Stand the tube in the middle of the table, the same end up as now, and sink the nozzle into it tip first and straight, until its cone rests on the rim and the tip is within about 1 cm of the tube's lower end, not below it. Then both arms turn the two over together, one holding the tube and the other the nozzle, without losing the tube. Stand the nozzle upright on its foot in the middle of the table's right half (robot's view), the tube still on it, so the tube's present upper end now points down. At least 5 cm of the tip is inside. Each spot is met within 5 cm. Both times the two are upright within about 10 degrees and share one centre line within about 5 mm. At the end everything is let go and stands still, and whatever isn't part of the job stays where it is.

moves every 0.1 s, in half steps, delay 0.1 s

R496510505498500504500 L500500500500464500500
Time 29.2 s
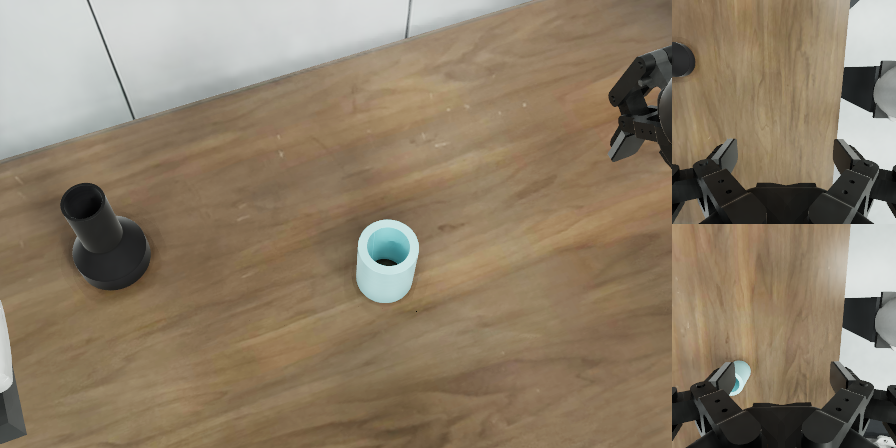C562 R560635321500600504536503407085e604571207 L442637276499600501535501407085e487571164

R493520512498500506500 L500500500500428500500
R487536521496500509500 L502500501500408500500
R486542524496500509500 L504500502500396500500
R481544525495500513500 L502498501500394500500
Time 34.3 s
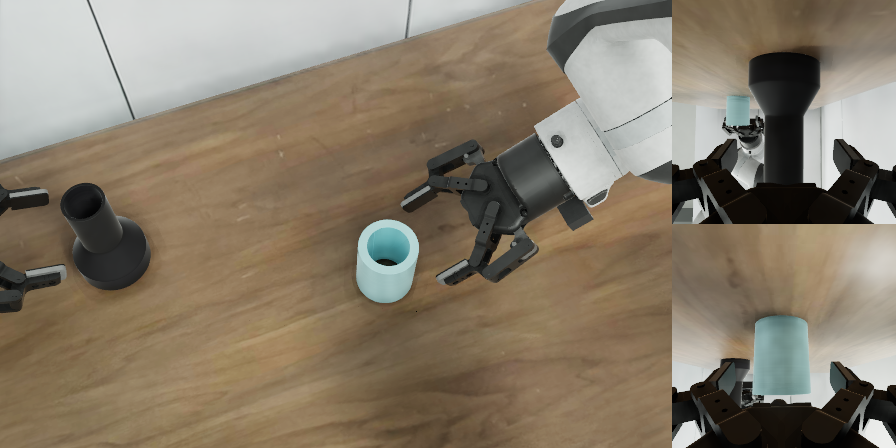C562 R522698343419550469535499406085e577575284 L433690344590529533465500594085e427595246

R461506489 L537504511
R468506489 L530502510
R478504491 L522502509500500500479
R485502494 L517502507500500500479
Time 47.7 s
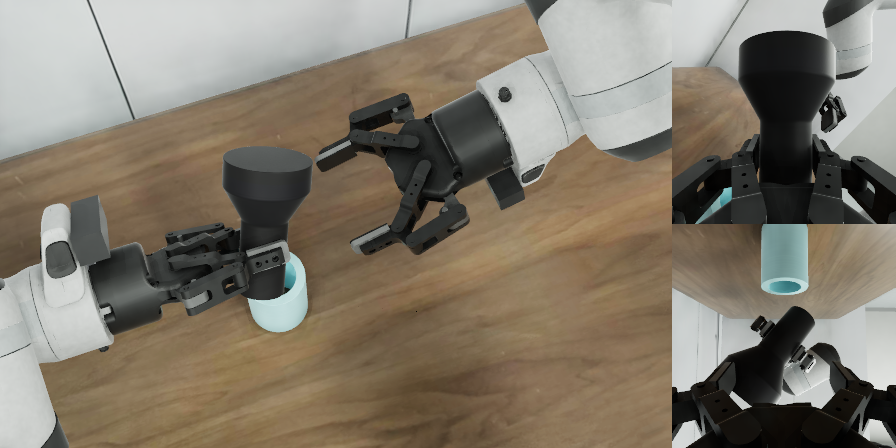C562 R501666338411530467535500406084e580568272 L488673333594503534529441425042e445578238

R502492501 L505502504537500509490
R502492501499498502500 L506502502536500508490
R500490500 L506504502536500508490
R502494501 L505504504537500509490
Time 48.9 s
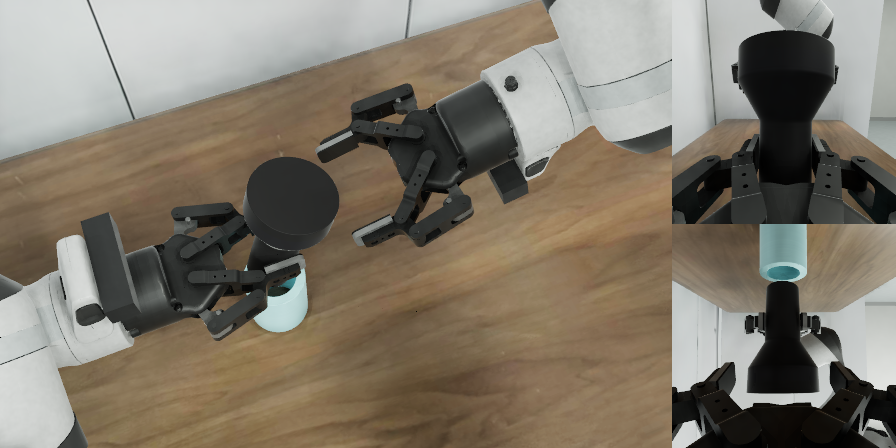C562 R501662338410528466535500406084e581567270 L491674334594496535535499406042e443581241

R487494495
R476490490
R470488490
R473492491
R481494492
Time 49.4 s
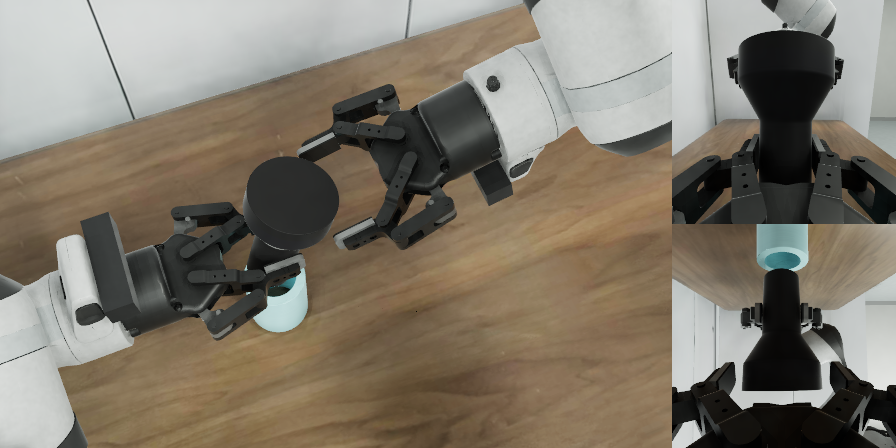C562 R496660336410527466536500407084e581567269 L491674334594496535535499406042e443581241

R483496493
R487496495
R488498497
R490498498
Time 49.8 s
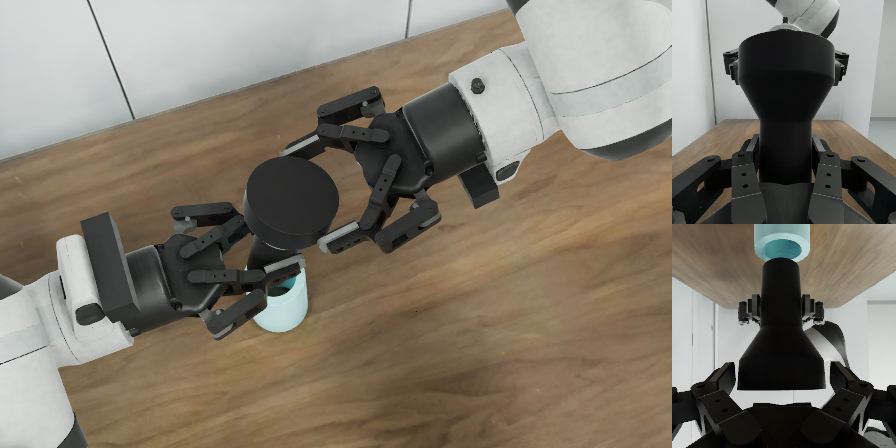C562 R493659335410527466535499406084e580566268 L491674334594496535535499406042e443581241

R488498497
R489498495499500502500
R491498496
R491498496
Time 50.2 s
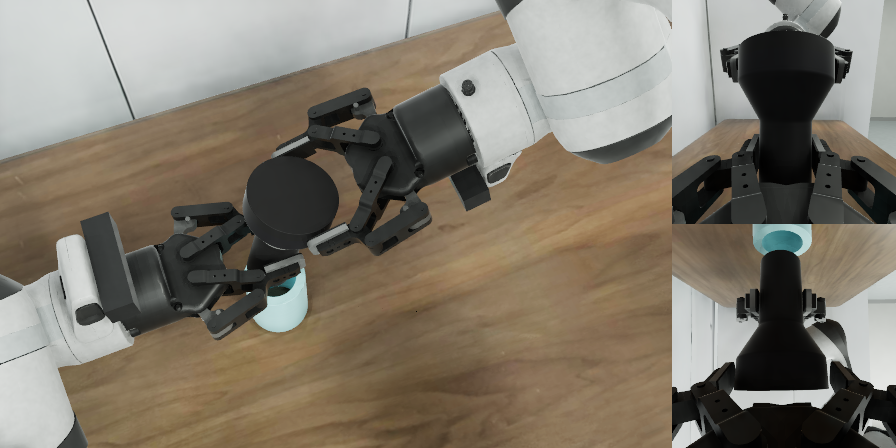C562 R491658334410527466535499406084e580566268 L491674334594496535535499406042e443581241

R490498498
R492500499500500500460
R496500500500500500460
R498500499500500500460
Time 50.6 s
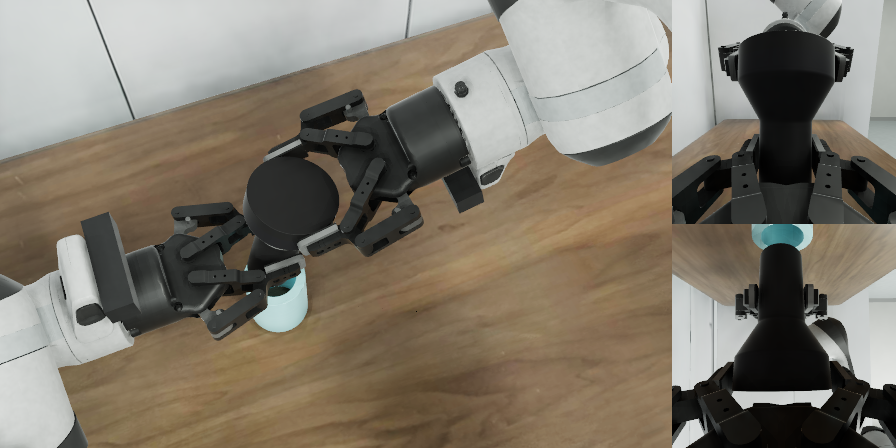C562 R490658334410526466535500406080e580566268 L491674334594496535535500406042e443581241

R498500499500500500460
R498500499500500500460 L499502502500500500540
R498500499500500500460 L499502502500500500540
L499502502500500500540
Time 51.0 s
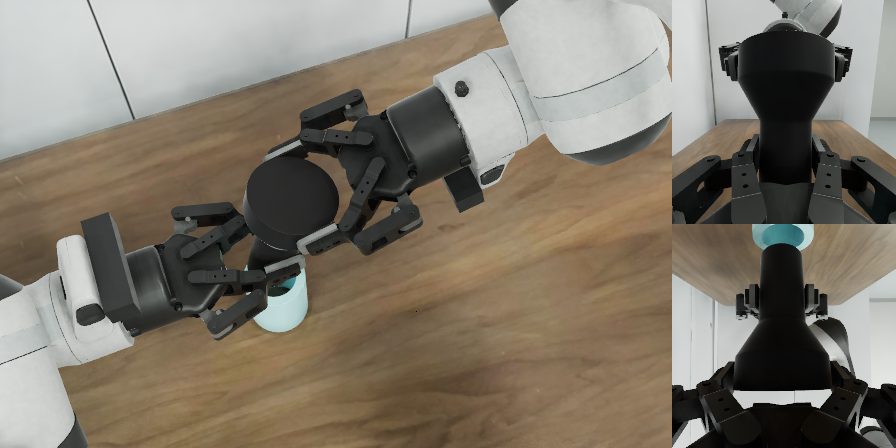C562 R489658334410526466535500406079e580566268 L491674334594496535535500406045e443581241

L501502498500500500537
L501502498500500500528
L501500498500500500519
L498500499500500500510
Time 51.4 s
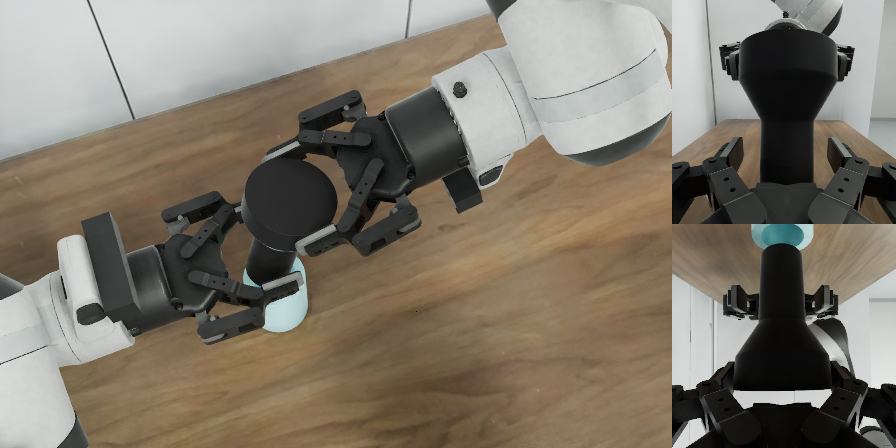C562 R489658334410526466535500406079e580566268 L491675335594496535535499406079e442581242

hold
hold
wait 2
R497508497 L497518497498500506500
R493518495 L494536493497500514500
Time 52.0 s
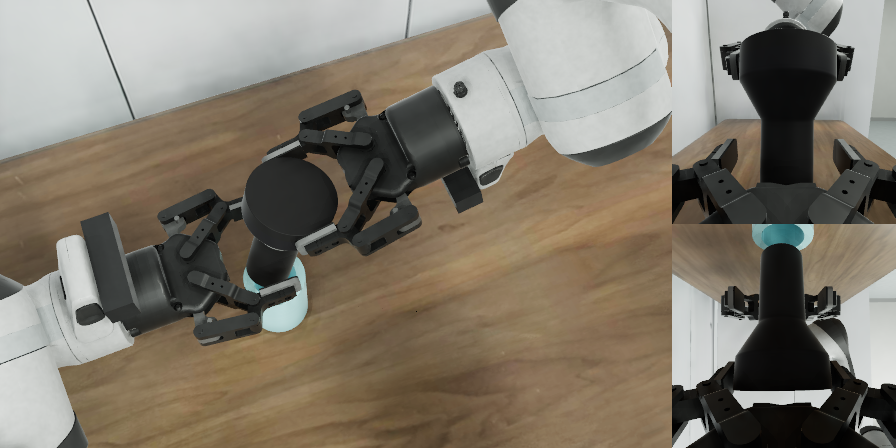C562 R489658334410526466535499406079e580566268 L491675334594496535535499406085e442581242

R493522495 L494544493496500516500
R494520498 L498538495495500513500
R502512501 L497534497495500511500
R506510502 L496532498495500511500
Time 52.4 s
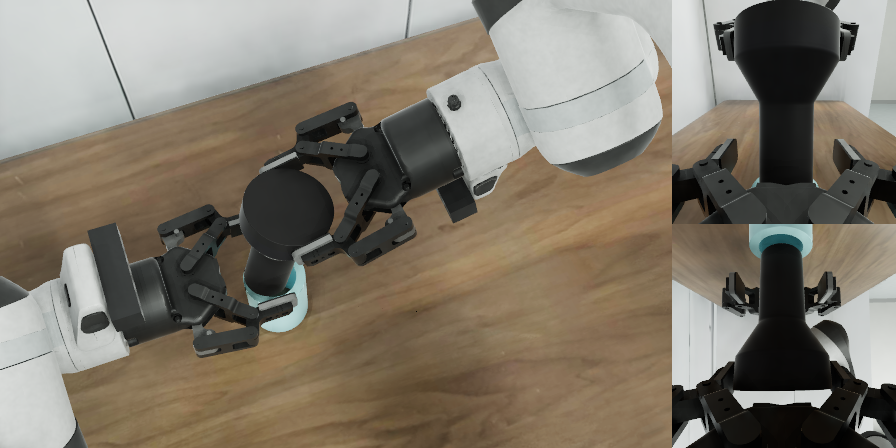C562 R488662333410526466535499406079e578567269 L490683333593507535535500406085e443581242

R511508505 L498526499496502509500
R514506503 L500522500497502507500
R506504500502498494490 L500518500498500506500
R499506497505498489490 L498518499498500506500
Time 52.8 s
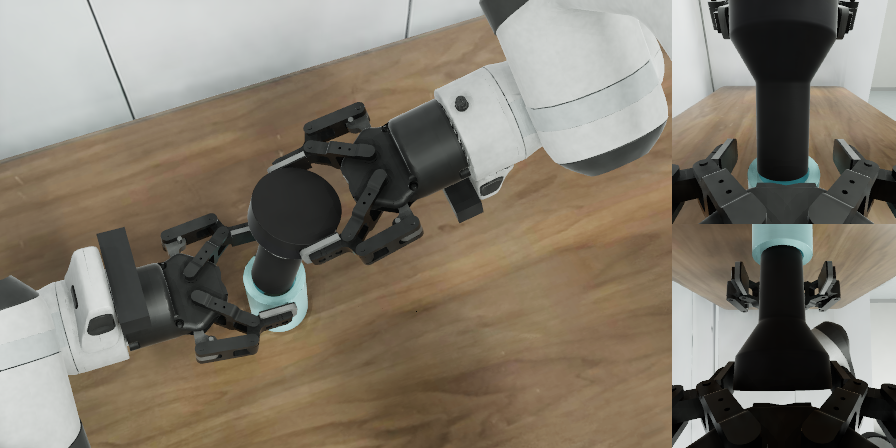C562 R490663334410527466535499406079e579567270 L490688333593513534535500406085e444581243

R491506494506500485490 L498516499
R488504493507500483490 L500514500498500504500
R490508492505500483490 L499514502498500504500
R490508494505500483490 L500510500498500506500
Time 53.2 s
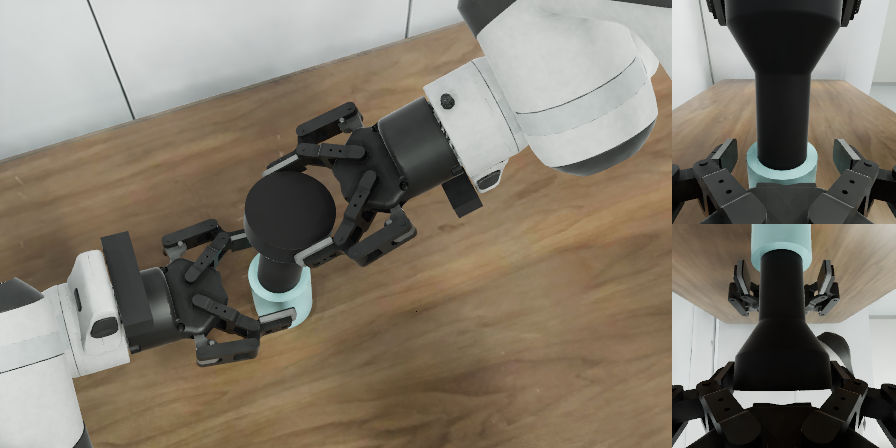C562 R489664333413537468535500406079e579566267 L489691333593516534535500406085e444582244

R493506495505500489490 L500506500
R493506495505500489490 L498508499
R493508495505498489490 L498508499498500504500
R491508494505498489490 L500512500
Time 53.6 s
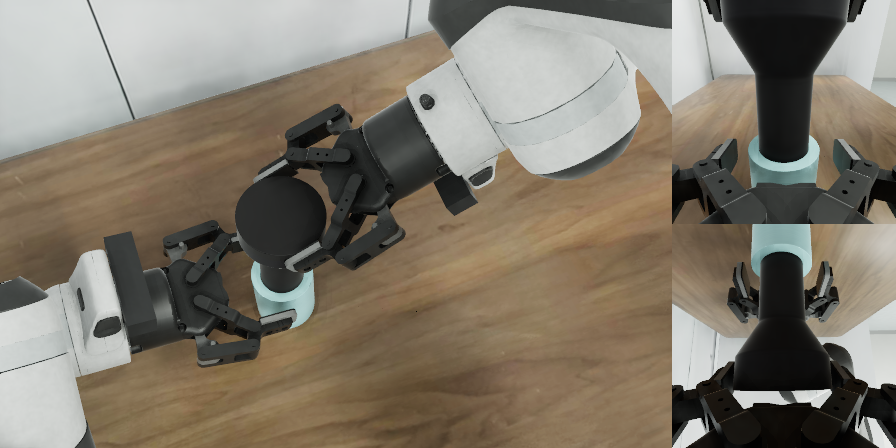C562 R487665333417546469535500406079e579565264 L489692333592518534535500406085e444582244

R493504497503500493490 L502512501498500504500
L500508500
L498504499
R503502497
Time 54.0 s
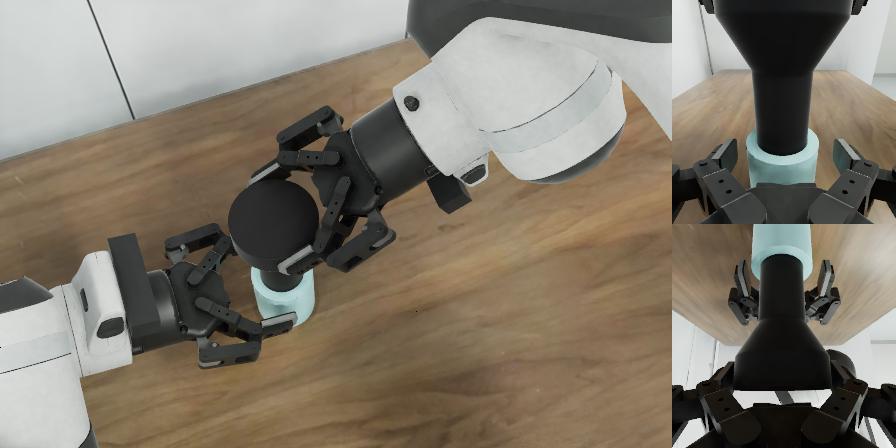C562 R486666332418549470535500406079e579565264 L489694333592521534535500406085e444582244

hold
hold
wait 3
R500514500 L502504501
R500528500 L502508501
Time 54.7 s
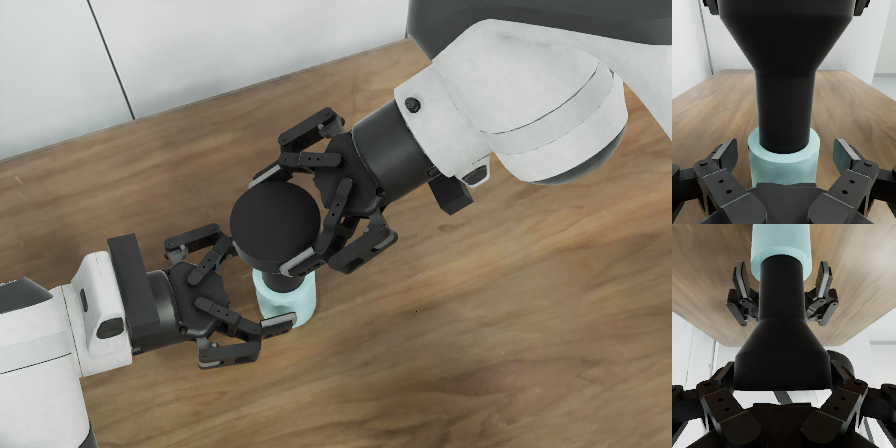C562 R486667332419550470535500406079e578565264 L489694333592521534535500406085e444582245

R499538502 L504512502
R497536503 L503514503
R497526503 L504512506
R497522503 L504510506
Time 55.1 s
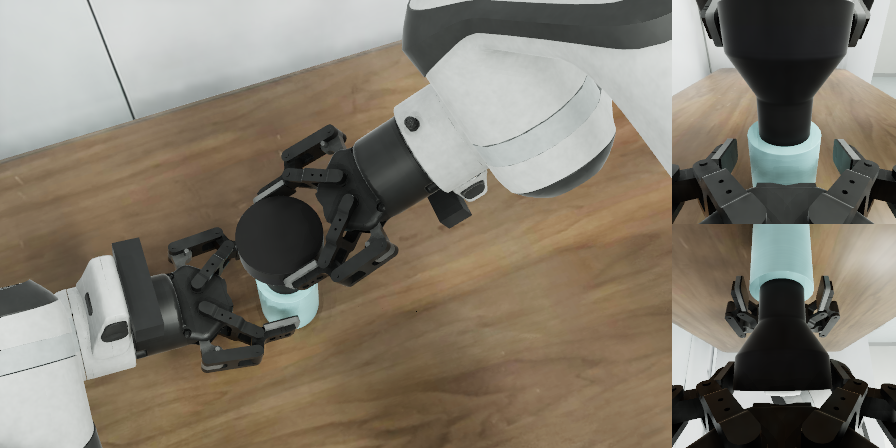C562 R487673332419550469535500406079e576567267 L490696333592520534535500406085e444583246

R495520502 L502510505
R495520502 L502510505
R497516503 L502508505
R497512503 L502508505
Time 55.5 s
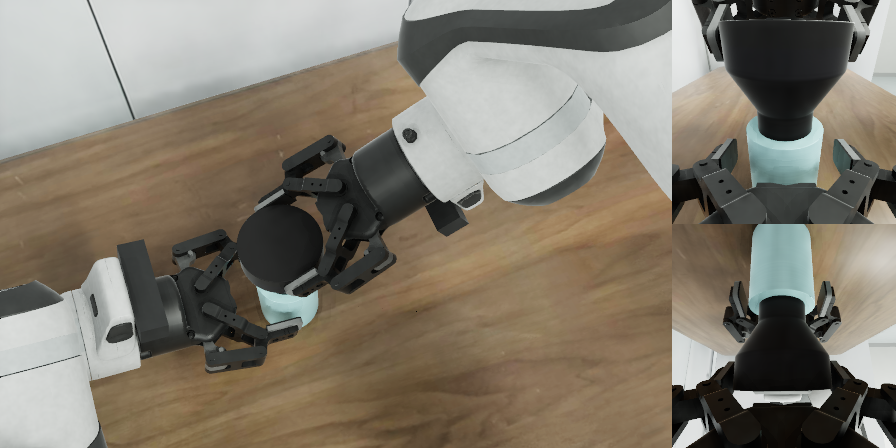C562 R487677332419550469535500406079e575568269 L491697333592520534534500406085e443584247

R497510503 L502508505
R497510503 L502510505
R497512503 L502508505
R497512503 L502508505
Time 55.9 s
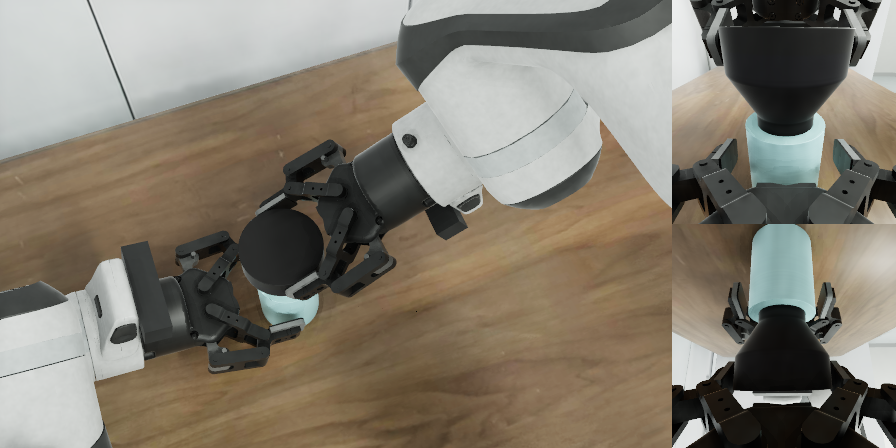C562 R487679332419550469535500406079e574568270 L491699333592520534534500406085e443585248

R497512503499500502514 L500506504
R497512503499500502506 L500506504
R497506503499500502506 L500504504
R495502502 L500502504
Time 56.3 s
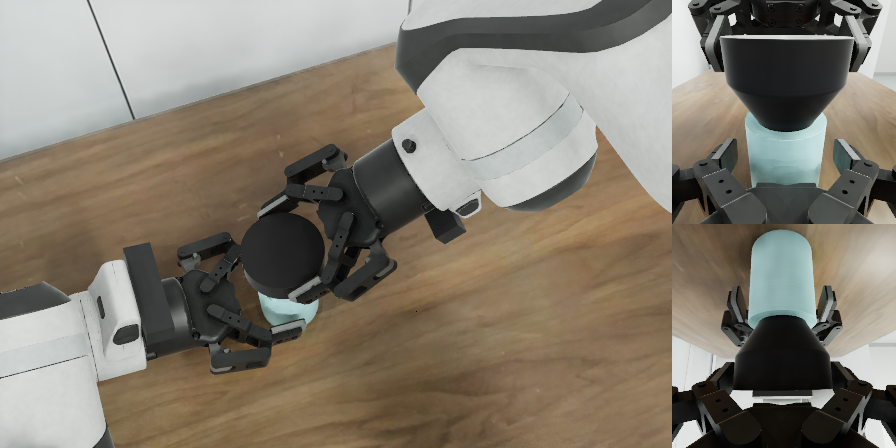C562 R487682332419550469535499406084e573569272 L491700333592520534535500406085e443586248

R495500502
hold
hold
hold
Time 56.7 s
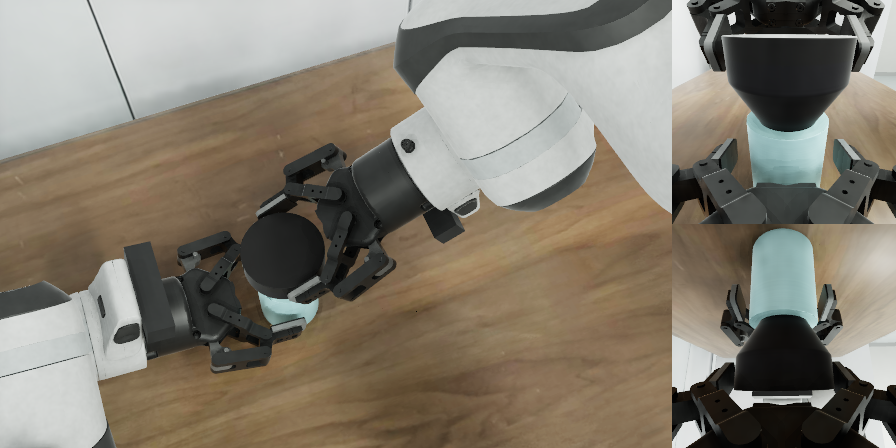C562 R486681332419549469535499406085e573569272 L491700334592521534535500406085e443586248

hold
hold
hold
hold
R500500500496500509500 L504498500500500500460
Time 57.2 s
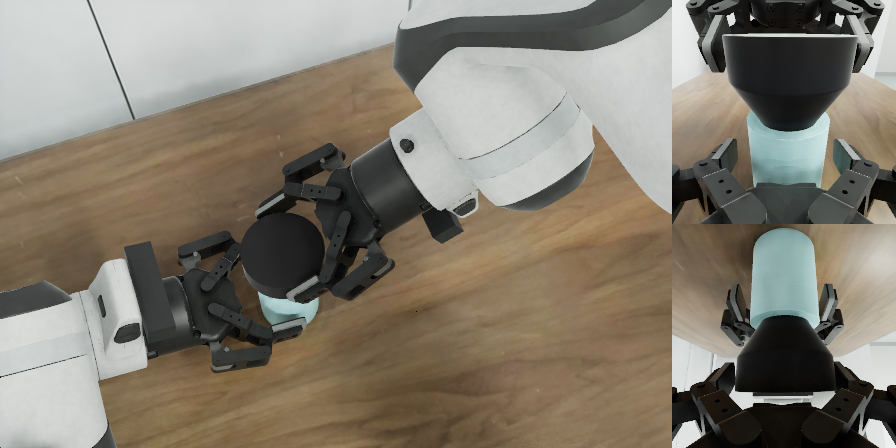C562 R486682332419549469535499406085e573569273 L491700334592521534535500406085e443586248

R500500500492500519500 L507496499500500500460
R502500501489500528500 L505496498500500500460
R502500501489500532500 L501496498499500502460
R498496499488500536500 L499498497499500502460
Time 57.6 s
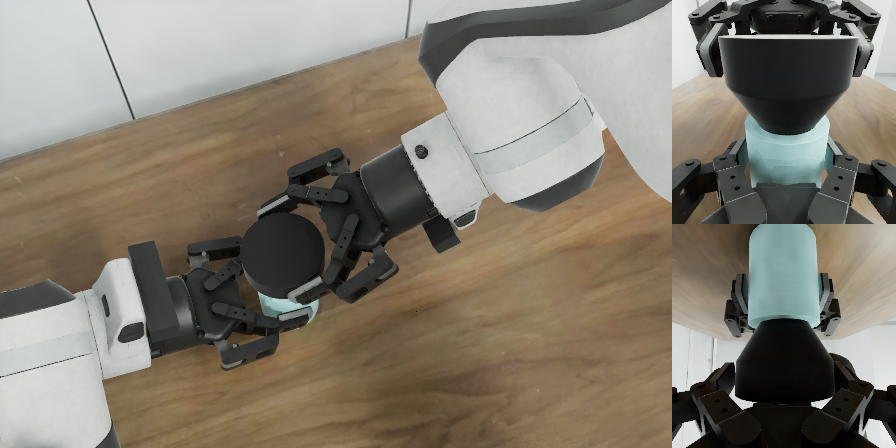C562 R486681332412535467535499406085e572572278 L492700334592520534535500406061e443586249

R501500498488500536500 L501498498500500500460
R500482500488500536500 L502480496500500500460
R500464500488500534500 L502464496500500500460
R498438499488498534500 L501436498
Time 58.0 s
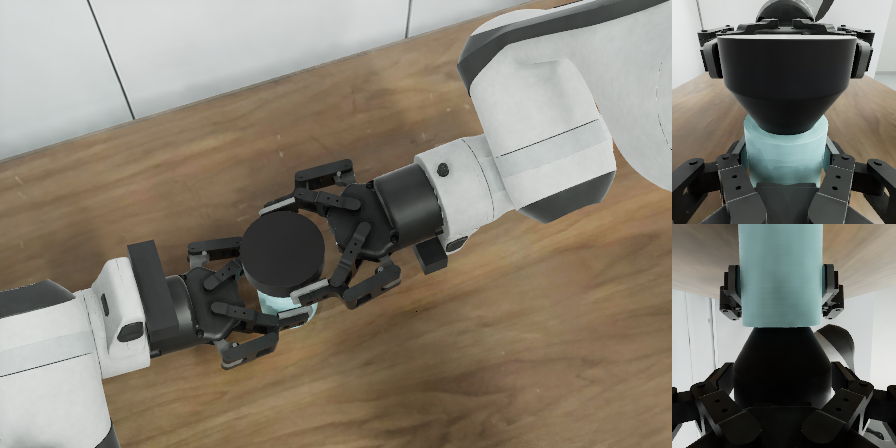C562 R486679332406507465535500406085e572578287 L492698334592521534535500406059e444585247

R499430497486498533500 L500424500
R501430498486500535500 L501426498
R503436499486500535500 L500432496
R503454499491500529500 L500452496
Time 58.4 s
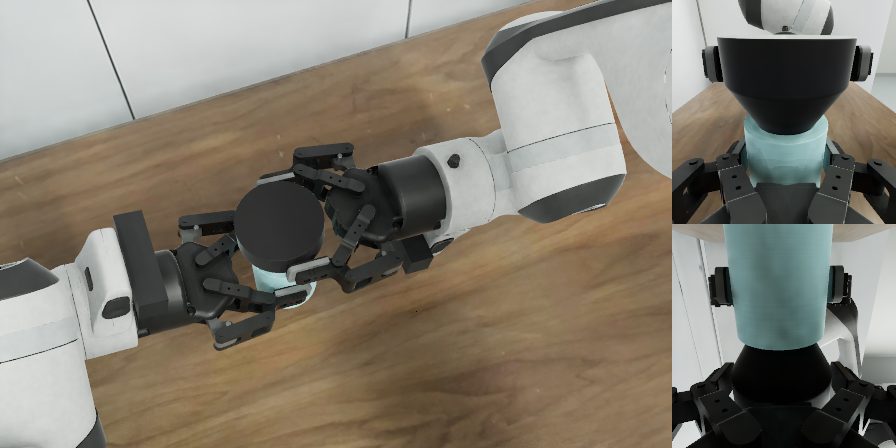C562 R486664332408479466535500406085e573580291 L492684334592521534535501406059e449577240

R500472500493500523500 L499466497
R498488499495500511500 L501486498
R499496497 L501494498
hold
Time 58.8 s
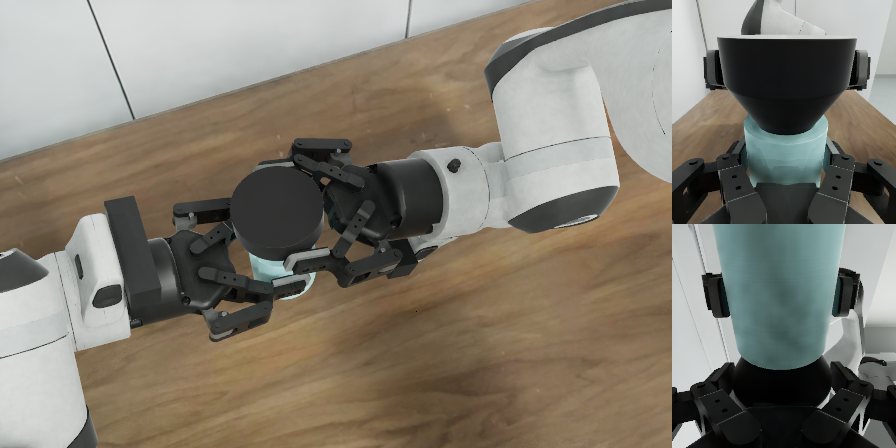C562 R486659332412465468535500406085e573583294 L492679334592521534535500406059e452574237

hold
hold
hold
hold
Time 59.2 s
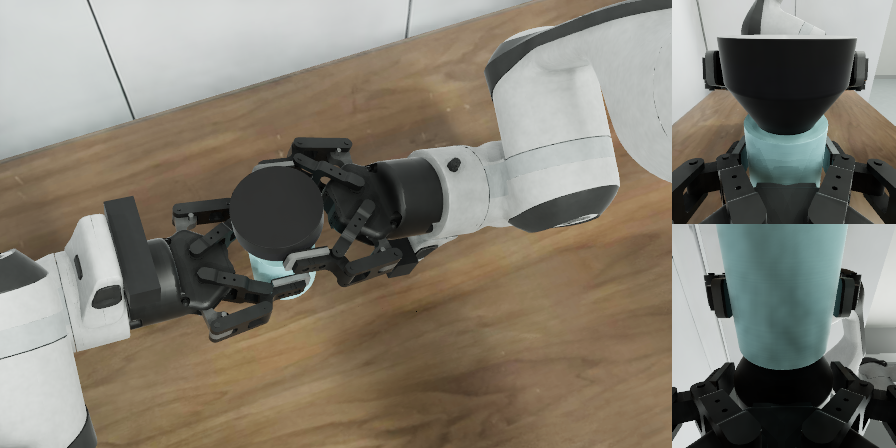C562 R486659332412466467535500406085e573583294 L492678334592521534535500406059e452574236

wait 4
R500498500500500500460
R500498500500500500460
R500498500500500500460
R500498500500500500460
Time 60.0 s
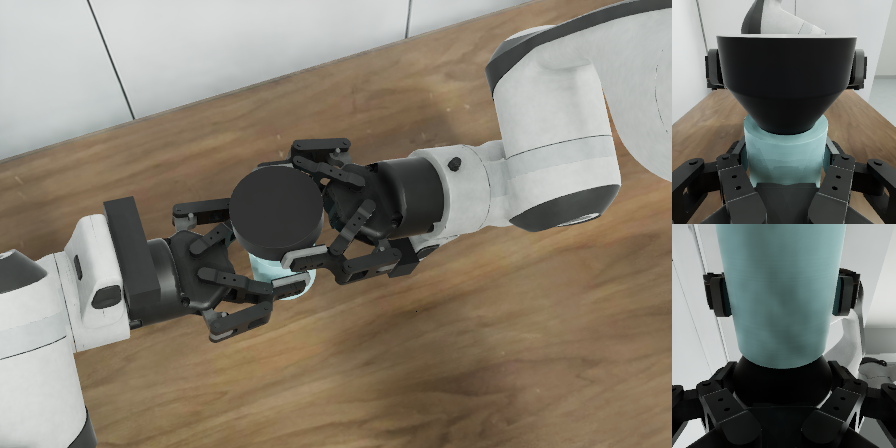C562 R486659332412466467535500406079e573582294 L492678334592521534535500406059e452574236

R500500506489500495460 L503502499489500495490
R499500513477500493460 L505502498478500491490
R503500519470502490490 L512500498470502488490
R507502525464502488490 L517500500464504488490
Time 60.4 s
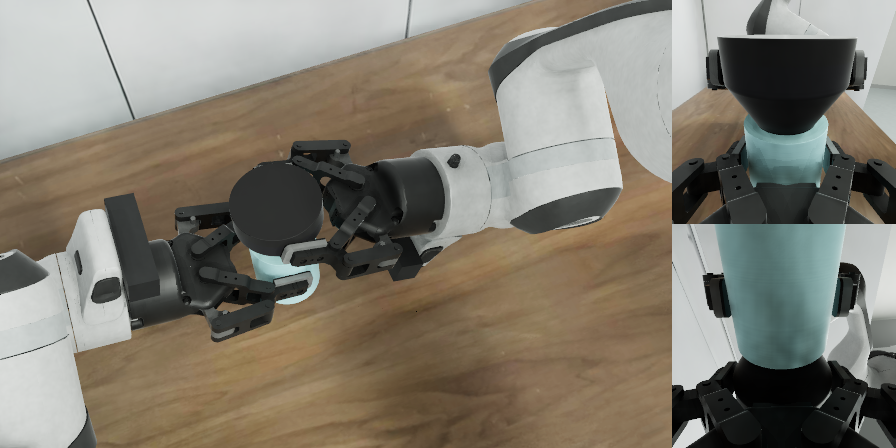C562 R486659333411466471535488407079e574582294 L493678333592520532535488407059e452574237

R517504528463502485490 L526500504464504488490
R520506530465504486490 L530500506464504488490
R527508530464504488490 L536500508464504488490
R530510534464504488490 L537500509464504488490
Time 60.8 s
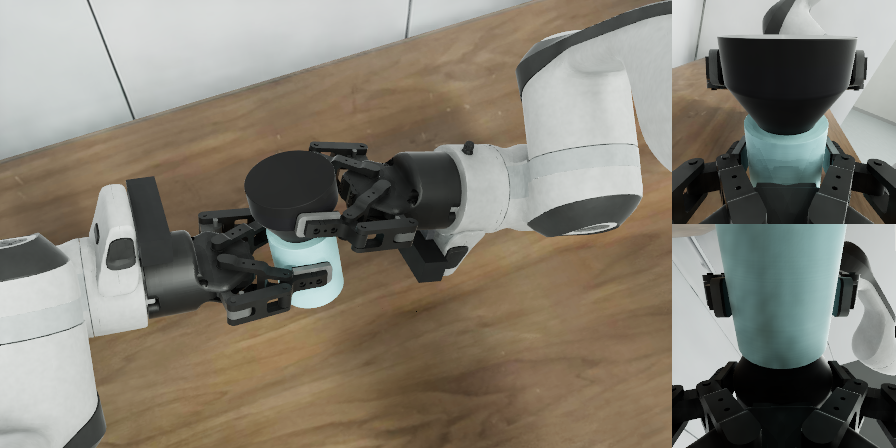C562 R490660339407469481531459414079e576580292 L499678333595519525531460414059e452576239

R535510536462504487490 L542498513464504488490
R538512535462504487490 L545498512464504488490
R541512536464504488490 L549498513464504488490
R544514535464504488490 L549498513464506488490
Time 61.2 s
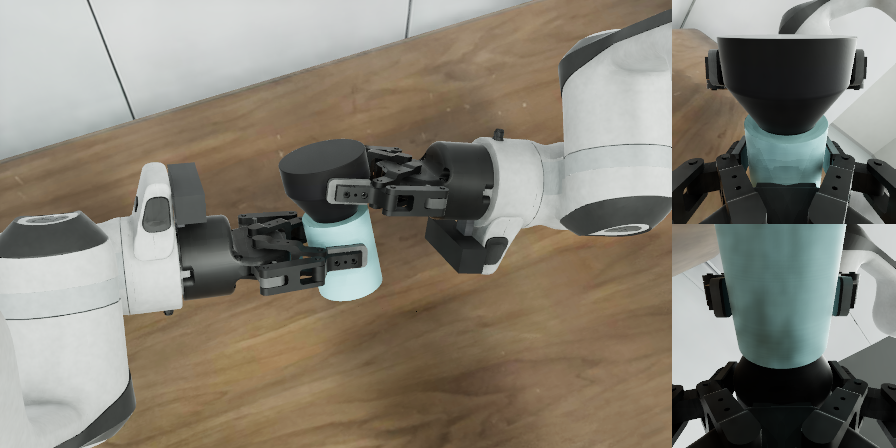C562 R498663346404474491524434429079e579579291 L508677336597516519524435428059e452578244

R546516536464504488490 L552498517464506488490
R548516535464506488490 L553496517464506488490
R551518534464504488490 L553496517463506489490
R551520534464504488490 L553496517463506489490
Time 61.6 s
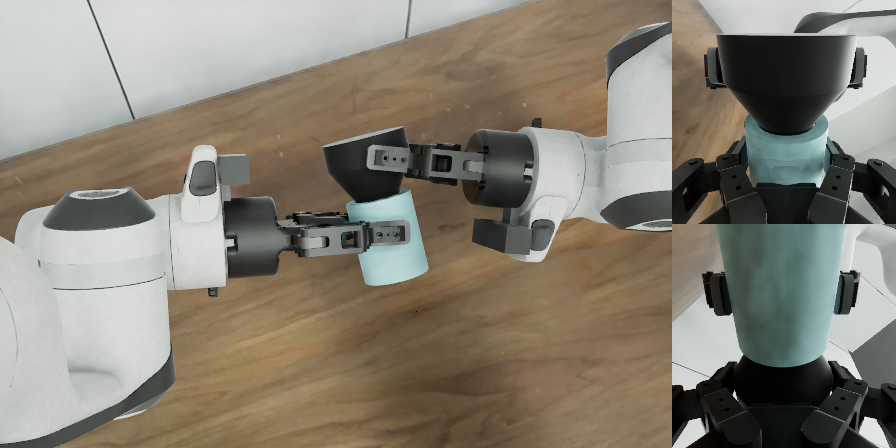C562 R508666353402482500516415449079e583577290 L519677339599511512516416449059e453582249

R552520532463504489490 L553496519463506489490
R552520532463506489490 L553496519463506489490
R551520529463506489490 L550494520463504489490
R551520529464504488490 L550494520463504489490
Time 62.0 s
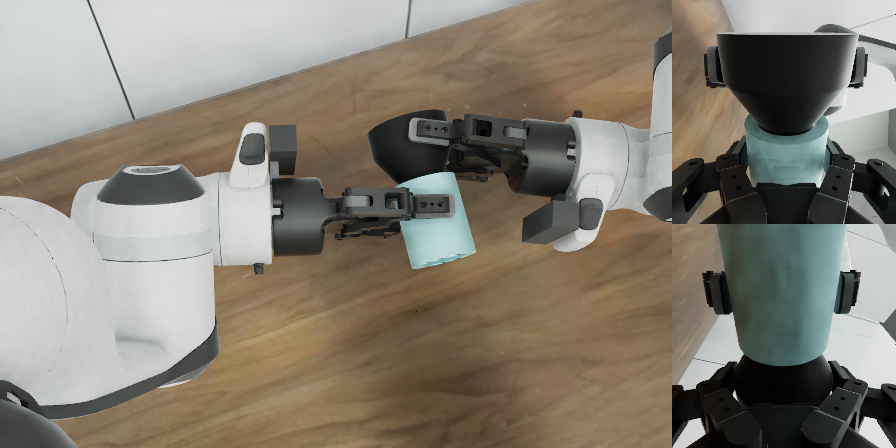C562 R519671359401491508507403475079e586576289 L530676342600506506507404475059e455587255

R550520525463504489490 L550494520463506489490
R550522525463504491490 L547496521463506489490
R547522521463504491490 L545496523463506489490
R544522518463504491490 L543496522463504491490
